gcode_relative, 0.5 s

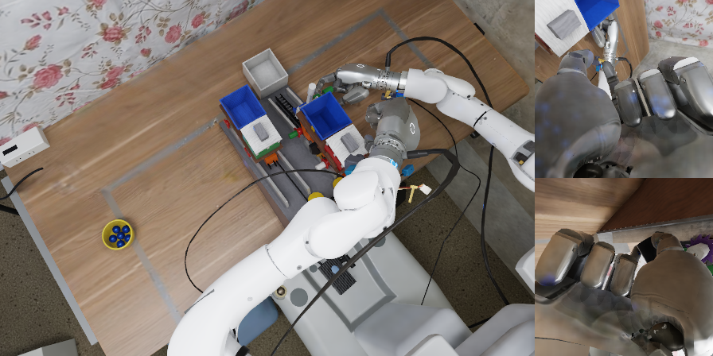R 590 -145 93, 3 74 -67, -100 4 0, 20, tips -59 -147 235, -57 -175 236, -29 -143 139, -8 -143 134, 11 -149 126. L 399 -81 379, 57 5 -82, 35 -92 19, 17, tips -61 153 218, -60 179 220, -33 153 124, -12 156 120, 8 161 112. Camera 275 271 1205, 20 -14 -97, -58 -81 0

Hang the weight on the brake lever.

T1 G91 G1 X0.2 Y-1.4 Z0.7 A0.0 B0.0 C-0.2 S30.3
T1 M100 (thumb) -2.1 3.5 1.1
T1 M100 (index) -0.7 -1.9 0.5
T2 G91 G1 X27.8 Y39.5 Z-5.6 A0.9 B-0.1 C2.3 S19.2
